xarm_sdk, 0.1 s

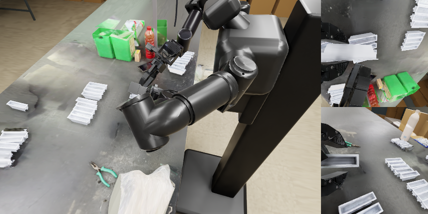R 402 -16 218, 46 66 -59, -4 -65 -76, 55. L 359 25 196, 46 -61 -64, -10 -75 65, 38. Camera 82 711 893, 20 -65 -73, -96 -29 0
right.set_servo_cartesian([402.1, -15.5, 217.8, -127.9, -15.8, -22.7])
right.set_gripper_position(456)
left.set_servo_cartesian([359.2, 24.9, 196.0, 134.7, -23.9, 14.9])
left.set_gripper_position(316)

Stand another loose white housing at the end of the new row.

right.set_servo_cartesian([401.7, -13.5, 213.7, -127.9, -15.8, -22.3])
right.set_gripper_position(463)
left.set_servo_cartesian([358.8, 22.4, 197.4, 134.8, -23.9, 14.8])
left.set_gripper_position(258)
